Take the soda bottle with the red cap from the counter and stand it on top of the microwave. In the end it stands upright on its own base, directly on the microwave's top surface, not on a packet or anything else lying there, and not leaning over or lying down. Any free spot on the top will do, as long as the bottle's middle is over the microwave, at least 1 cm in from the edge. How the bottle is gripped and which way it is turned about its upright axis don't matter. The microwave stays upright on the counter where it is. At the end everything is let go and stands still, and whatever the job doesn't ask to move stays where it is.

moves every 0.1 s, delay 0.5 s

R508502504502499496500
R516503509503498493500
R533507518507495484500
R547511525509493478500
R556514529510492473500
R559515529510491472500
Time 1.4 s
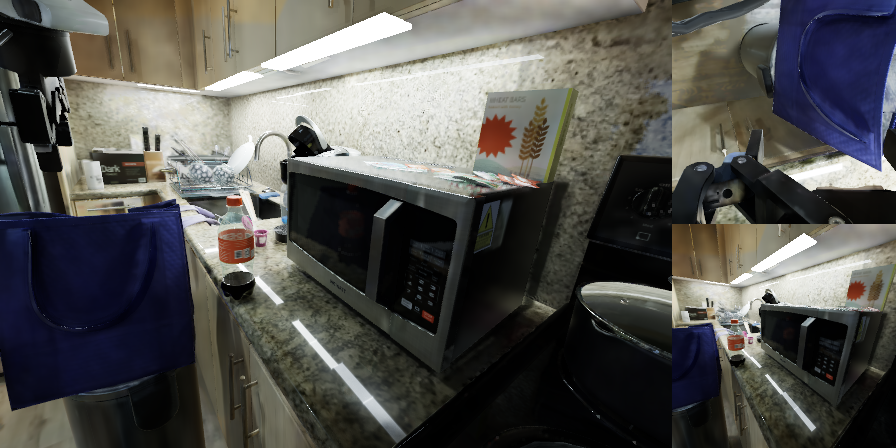C517 R400517356483596522450472582087e337451248

R560514529510490471500
R561514529510490471500
R562513529509491470500
R562513529509491470500
R555512525508492473500
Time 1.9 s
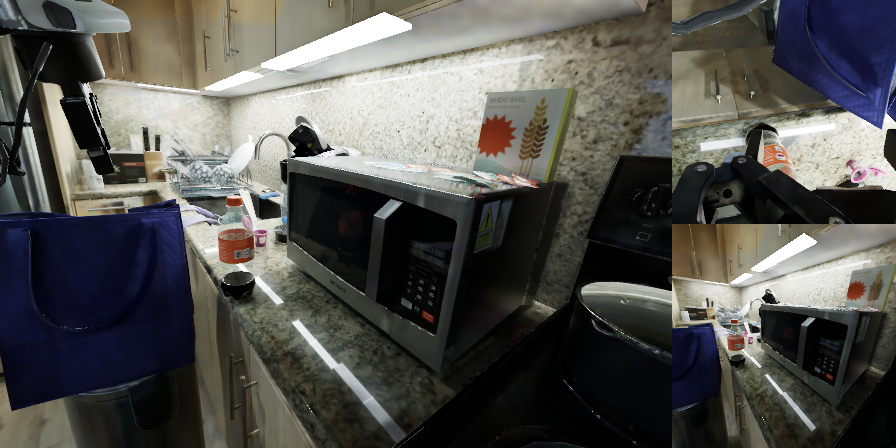C517 R414519365501594533441474576087e338449250

R549512522507493476500
R538509516504494482500
R530506511503495486500
R520502506501496491500
R511499503500497494500
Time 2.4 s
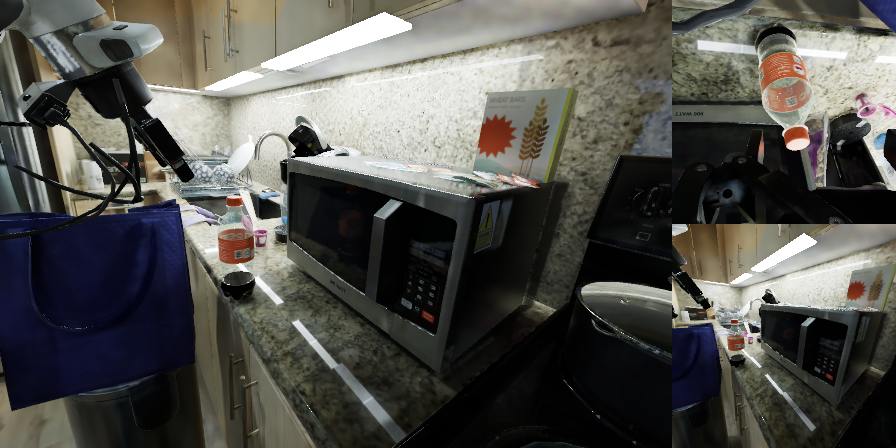C517 R435523377530582548427487567087e344446257

R506496502500498496500
R504495501500498496500
R503495501500498497500
R503496501500498497500
R503497500
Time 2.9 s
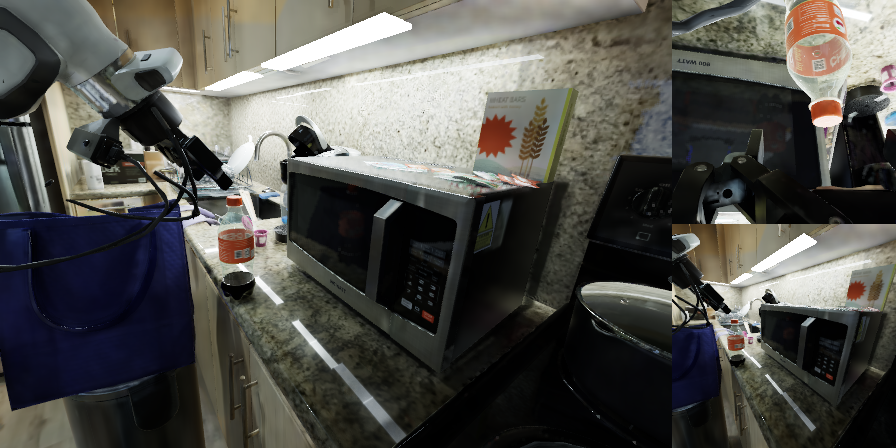C517 R447527382541573554422497563087e353443266

R502497500
hold
hold
hold
hold
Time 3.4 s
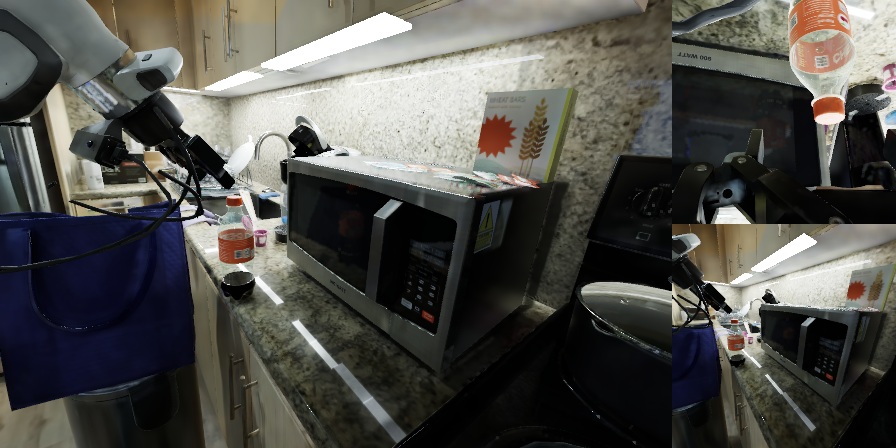C517 R448526383542572555421499562087e353443266

R501510510
R501518518
R501525524
R501522521
R504520520
R507516517
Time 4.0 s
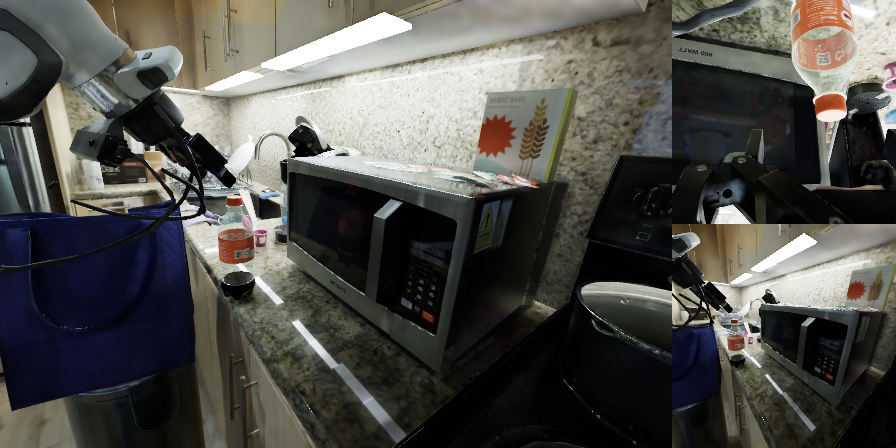C517 R448526383543572555421500561087e354443267

R508514516
R507513514501502502500
R506511513501502502500
R505510512501502502500
R504509511
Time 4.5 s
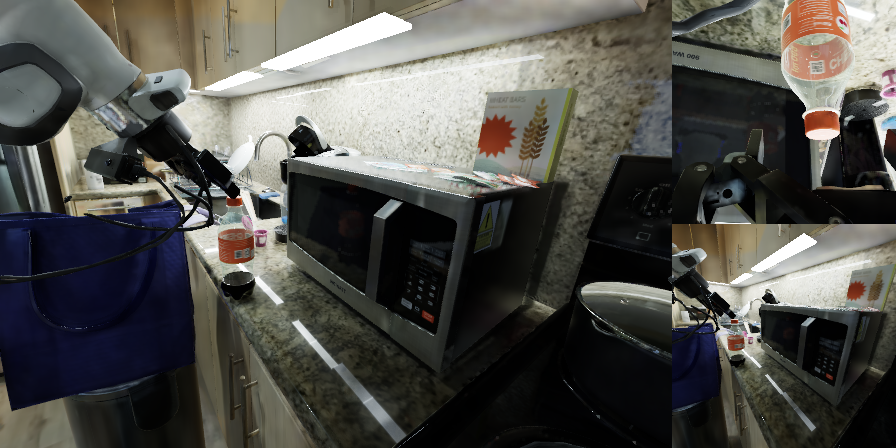C517 R448533388542572555420501560087e359442274

R504509511
R503508510
R502506509501502501460
R501505507501502501460
R500503506501502501460
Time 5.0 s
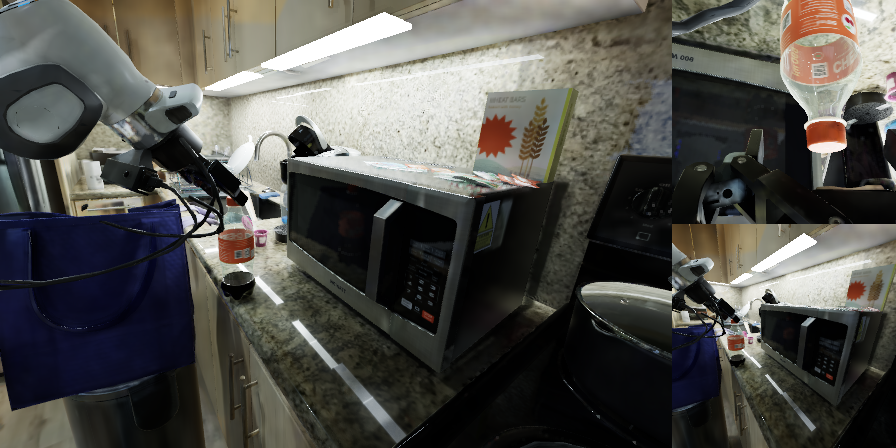C517 R451537391542572555420501560087e363442279

R501502504501503502460
R502502503501503502460
R502502502501503502460
R501502501501502502460
R501502501501502501461
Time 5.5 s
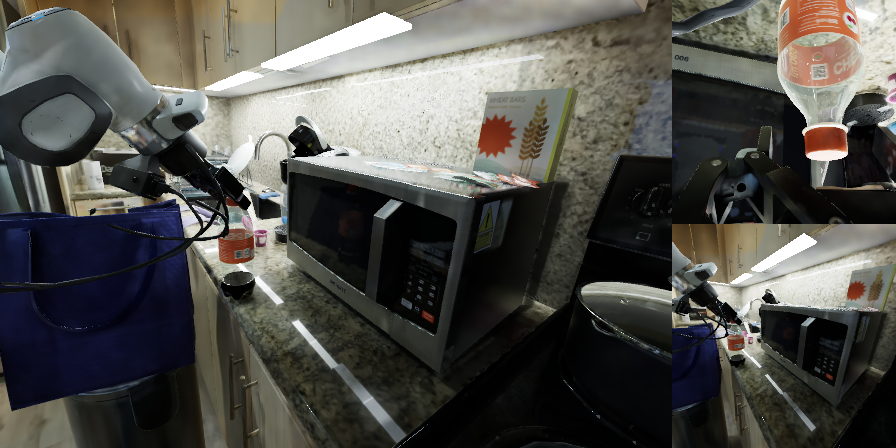C517 R451538393542572555420502559070e365442281

R500501501500501501470
R500501500500500500470
R500501500500500500470
hold
hold
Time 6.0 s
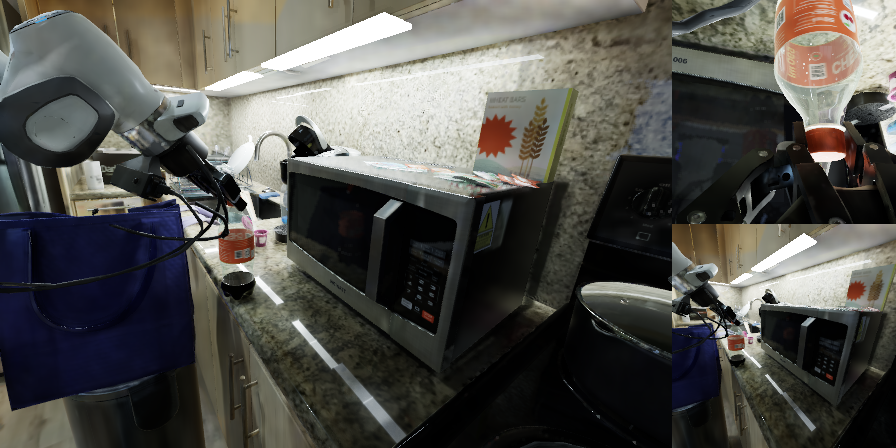C517 R451539394543572555421500561030e365442282

R500492501
R501483501
R504464503
R505447504
R506426503
R505413502499501500490
R504406501
R504405501
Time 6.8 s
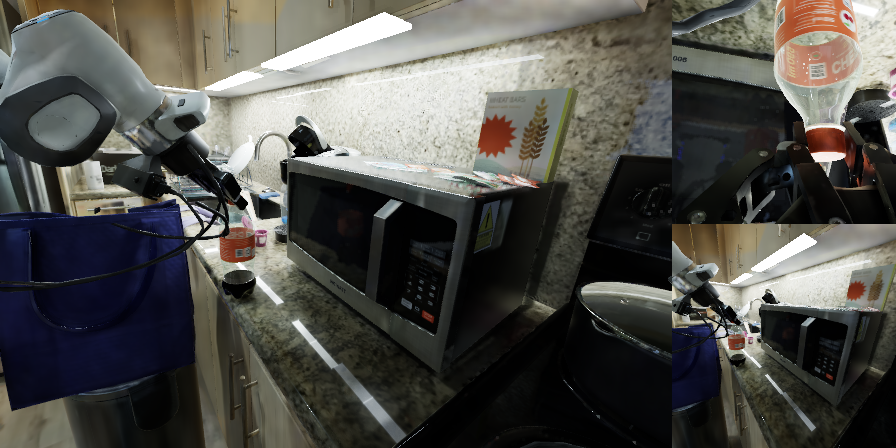C517 R452537395543572555421500562030e364442281

R505408502
R506410503499501500490
R510413506
R513414509
R520418516499501501490
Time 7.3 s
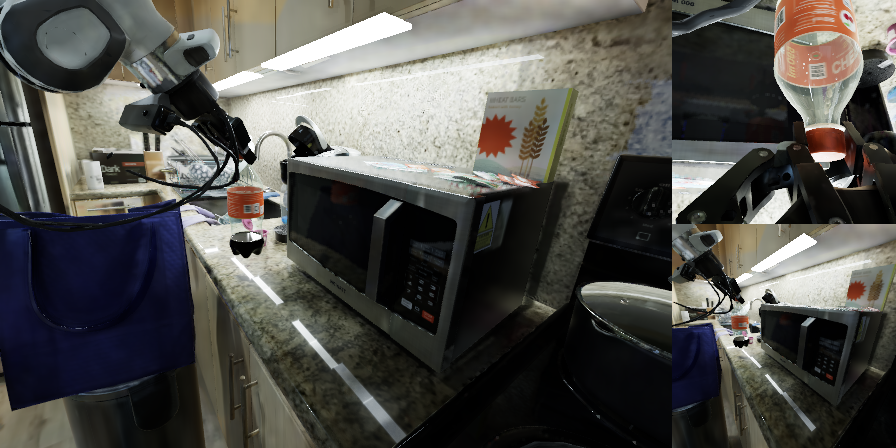C517 R456509398543571555422500562030e359442276

R527421523
R540433534
R550443543499501502490
R561463552
R567477559
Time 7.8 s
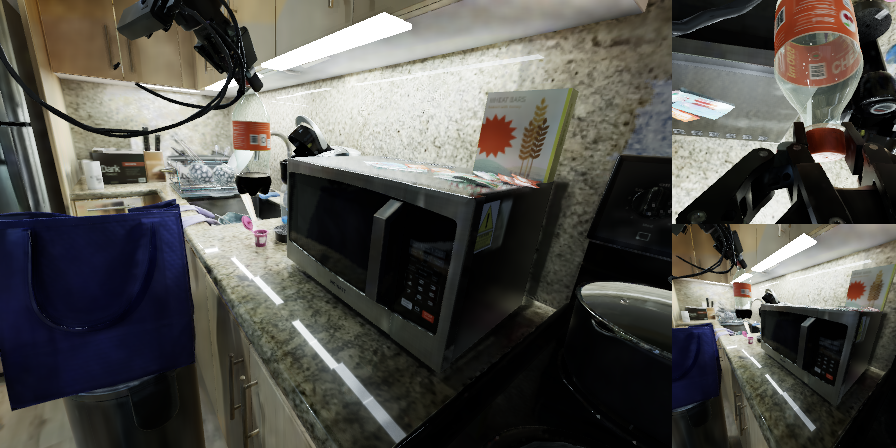C517 R460480400545571555422500563030e357442275

R564490558
R560496556
R545502545
R532506536500499501490
R515506525
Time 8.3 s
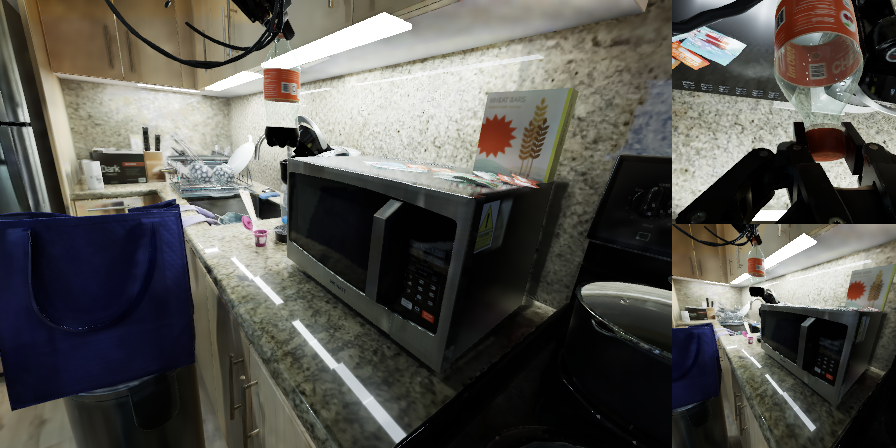C517 R477458412546571553424500565030e373445288

R503503516
R494497510
R490491506
R489492505
R489492505
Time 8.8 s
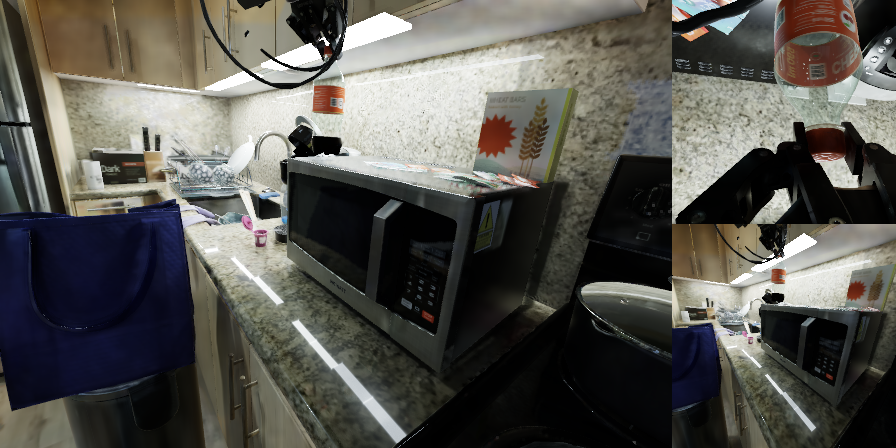C517 R496463425545572553425500566030e392453304

R489492504
R489492504
R491493503
R494496501
R497498499
hold
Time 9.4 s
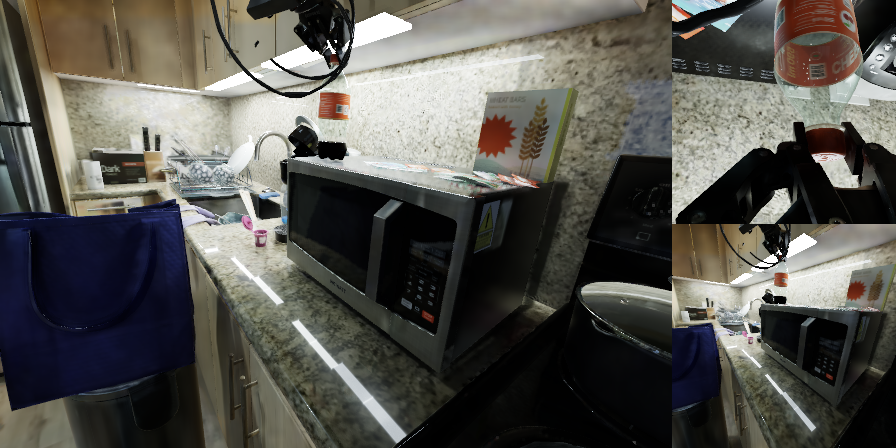C517 R498465428545572553425499566030e395456307

hold
hold
hold
R501504499
R501507499
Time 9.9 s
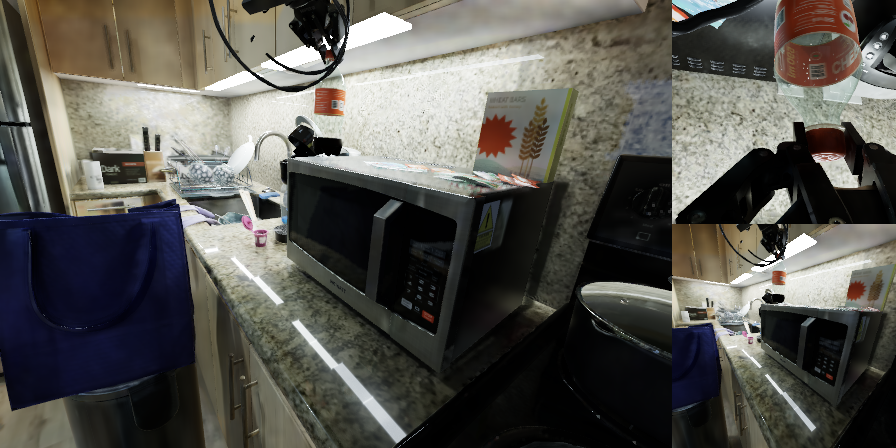C517 R496463429544572553424499565030e394456307

R501509499
R500511499
R501511499
R501510499
R501507499501501499540
R501505499501501499540
R501505499501501499540
R501504499501500499540
R497502495501500499540
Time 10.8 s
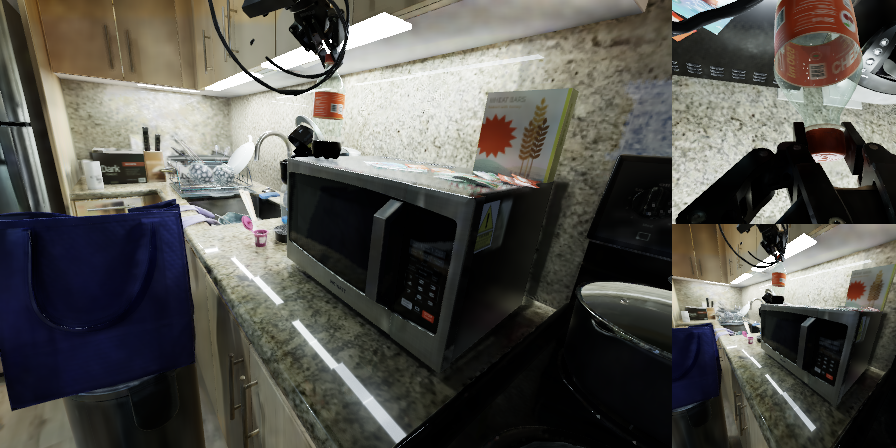C517 R495465429544573553424499564030e394456307

R493499490501500499533
R485493480500500499524
R477487471500500500515
R468482460500500500507
R461479452
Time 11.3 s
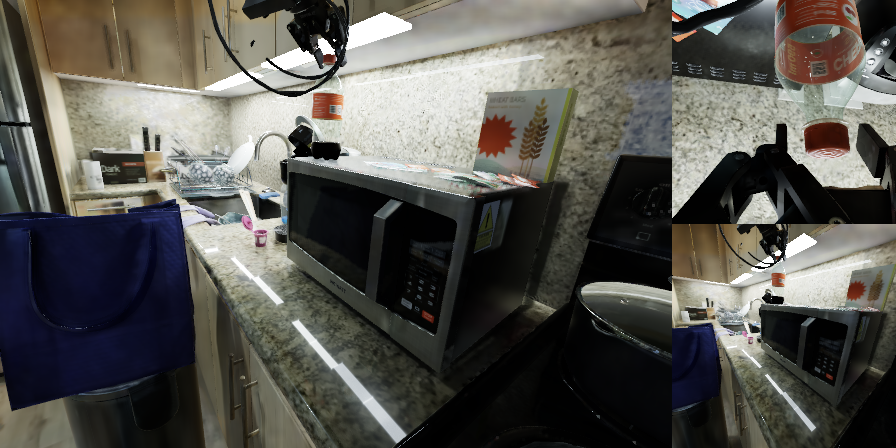C517 R496466429544573553424499565058e394456307

R462483455
R466488459
R476497472
R485504483
R492507492
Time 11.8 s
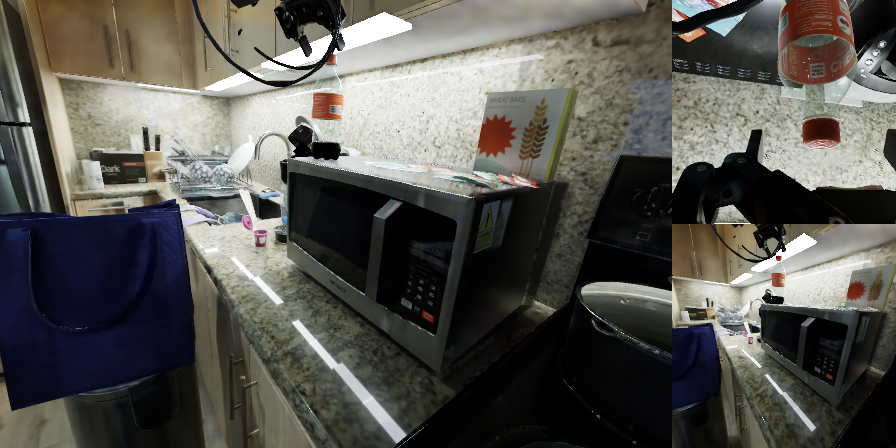C517 R490460422546572552424501565087e387450300

R496507497501498502500
R498505499501497501500
R498502500501497501500
hold
R498499499
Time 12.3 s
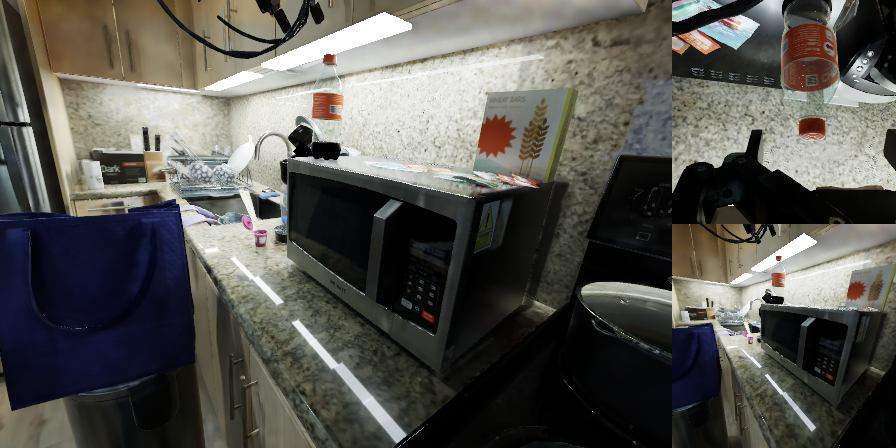C517 R482456412547572551425501567087e377445292

hold
hold
hold
hold
hold
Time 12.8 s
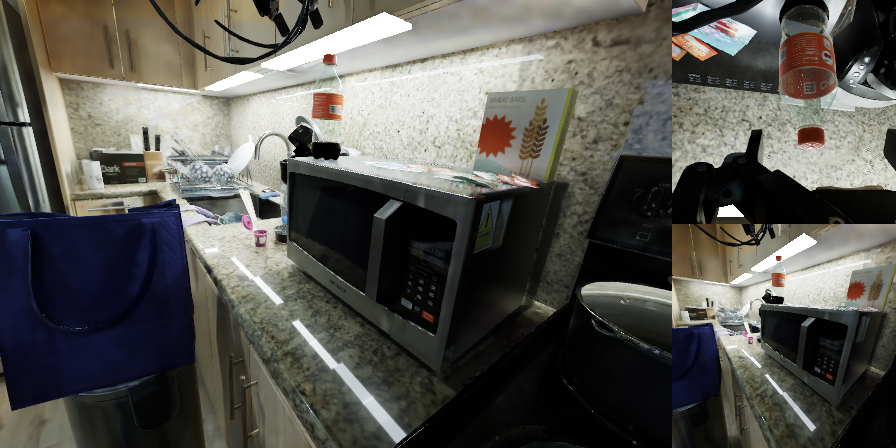C517 R481457412545572553424500565087e377445291

hold
hold
hold
hold
hold
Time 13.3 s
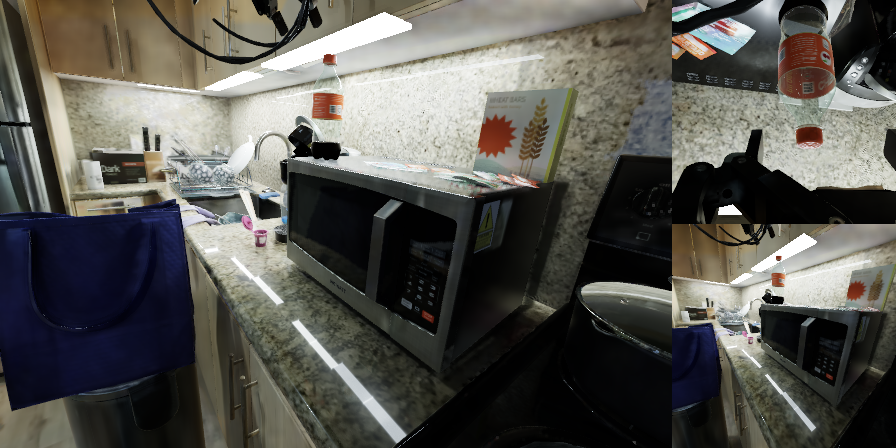C517 R481457411545572553424500565087e376445291

hold
hold
hold
hold
hold
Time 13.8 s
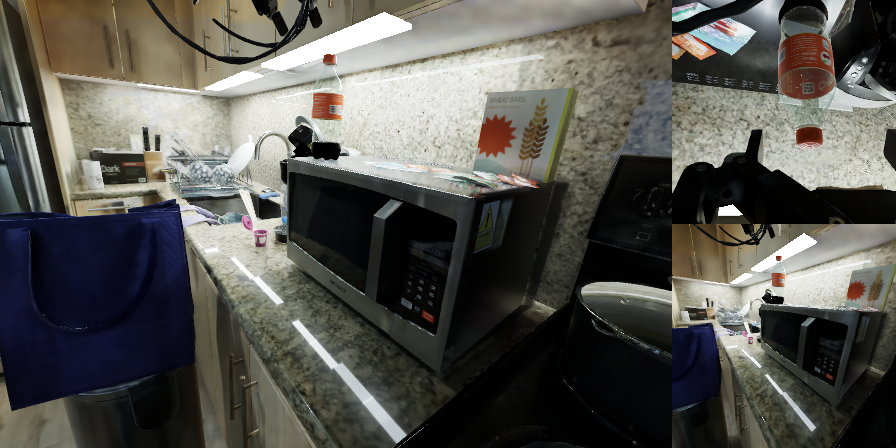C517 R481457411545572553424500565087e376445291

hold
hold
hold
hold
hold
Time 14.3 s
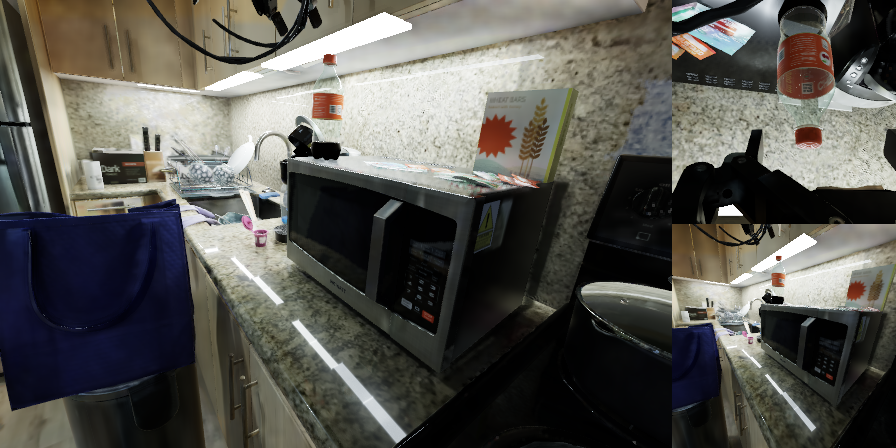C517 R481457411545572553424500565087e376445291

done
